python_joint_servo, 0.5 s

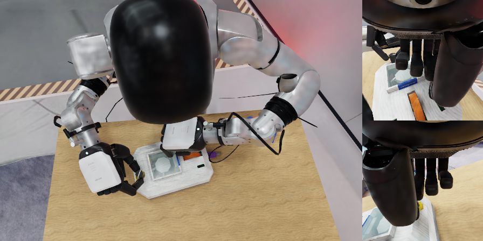R joints -13 -3 -44 -35 -38 -33 46, 175 -112 260, -5 57 -82, 99 15 5, 18, tips 4 95 210, -9 160 199, -14 78 131, -32 80 122, -51 87 115. L joints -60 64 -35 -26 53 -51 -12, 91 17 256, -31 16 -94, 39 92 3, 5, tips -59 -107 196, -68 -152 184, -50 -79 119, -66 -79 108, -83 -84 96. Camera 295 -6 895, -39 5 -92, 13 99 0
right.servo_j([-0.229, -0.049, -0.762, -0.616, -0.655, -0.575, 0.801])
right.gripper.move(0.018)
right.move_thumb(0.004, 0.095, 0.210)
right.move_index(-0.009, 0.160, 0.199)
right.move_middle(-0.014, 0.078, 0.131)
right.move_ring(-0.032, 0.080, 0.122)
right.move_little(-0.051, 0.087, 0.115)
left.servo_j([-1.048, 1.118, -0.606, -0.446, 0.920, -0.887, -0.207])
left.gripper.move(0.005)
left.move_thumb(-0.059, -0.107, 0.196)
left.move_index(-0.068, -0.152, 0.184)
left.move_middle(-0.050, -0.079, 0.119)
left.move_ring(-0.066, -0.079, 0.108)
left.move_little(-0.083, -0.084, 0.096)

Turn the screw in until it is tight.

right.servo_j([-0.227, -0.035, -0.760, -0.620, -0.665, -0.579, 0.792])
right.gripper.move(0.017)
right.move_index(-0.009, 0.161, 0.199)
left.servo_j([-1.044, 1.125, -0.615, -0.441, 0.916, -0.888, -0.227])
left.gripper.move(0.004)
left.move_index(-0.068, -0.153, 0.184)
